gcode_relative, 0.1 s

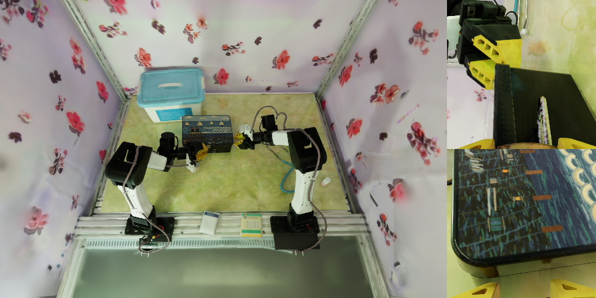R 389 -69 64, 9 92 -37, 99 -7 9, 23. L 320 76 86, 22 -95 -23, -23 18 -96, 29. Camera -165 -3 950, 50 -1 -87, -1 -100 0

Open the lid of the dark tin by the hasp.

T1 G91 G1 X1.3 Y-1.2 Z-0.6 A-0.2 B-0.2 C-0.4 S22.6
T2 G91 G1 X0.2 Y0.2 Z-4.1 A-1.1 B-0.2 C0.0 S19.3
